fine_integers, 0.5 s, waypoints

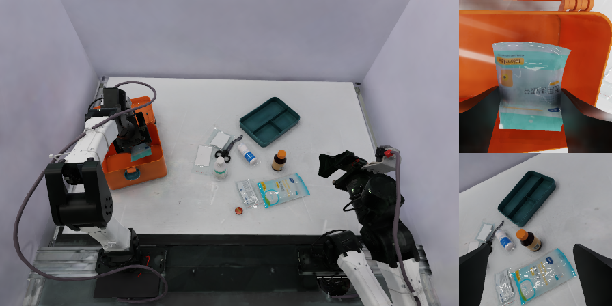R 205 -280 267, 98 -1 -19, -8 -90 -42, 86. L 347 314 122, 44 -2 -90, 30 -94 17, 63. Camera -185 39 940, 52 -3 -85, -1 -100 3
20473,-27994,26722,-21714,4937,-18028,8620,34743,31417,12167,29257,5143,6646,6273

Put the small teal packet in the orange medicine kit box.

20473,-27994,26735,-21710,4936,-18032,8620,35313,31109,3440,29507,5230,7231,5212
